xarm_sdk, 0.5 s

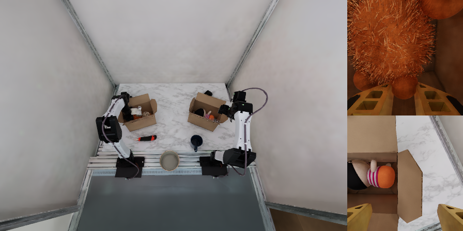R 270 -376 243, 38 -12 -92, -42 -91 -5, 74. L 318 326 94, -3 -2 -100, -98 -21 4, 21. Camera -157 1 984, 49 -1 -87, -1 -100 1
right.set_servo_cartesian([270.4, -376.5, 243.0, -176.8, -23.3, -26.2])
right.set_gripper_position(680)
left.set_servo_cartesian([318.3, 325.6, 94.5, 178.0, -0.7, -77.7])
left.set_gripper_position(193)

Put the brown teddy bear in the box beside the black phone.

right.set_servo_cartesian([270.1, -376.2, 242.9, -176.8, -23.3, -26.2])
right.set_gripper_position(681)
left.set_servo_cartesian([309.7, 320.8, 84.2, 178.7, -0.5, -77.3])
left.set_gripper_position(0)
